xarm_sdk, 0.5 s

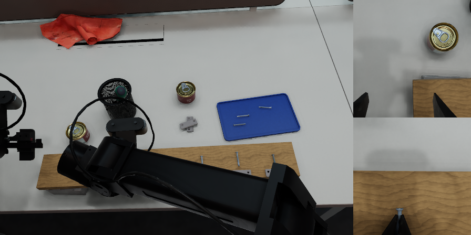R 248 138 72, 47 3 -88, 7 -100 0, 3. L 274 375 141, 50 1 -86, 0 -100 -1, 57. Camera -3 -10 691, 53 7 -85, 3 -100 -7
right.set_servo_cartesian([248.1, 137.9, 72.2, -180.0, -28.1, 3.9])
right.set_gripper_position(30)
left.set_servo_cartesian([274.3, 374.6, 140.6, -179.5, -30.2, 0.0])
left.set_gripper_position(556)

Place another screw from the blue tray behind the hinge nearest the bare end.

right.set_servo_cartesian([254.3, 136.5, 71.1, -180.8, -29.9, 3.7])
right.set_gripper_position(195)
left.set_servo_cartesian([274.1, 374.3, 140.6, -179.5, -30.2, 0.0])
left.set_gripper_position(561)
